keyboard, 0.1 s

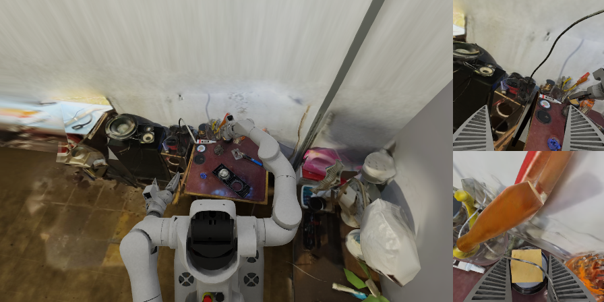R 14 1297 933, -18 85 50, 94 0 34, 59. L -292 1113 532, 3 39 92, 94 -33 11, 117. Camera 1349, 0 85 53, 100 -1 0

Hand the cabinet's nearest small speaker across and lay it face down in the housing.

R> d1 r3 w1 L> z2
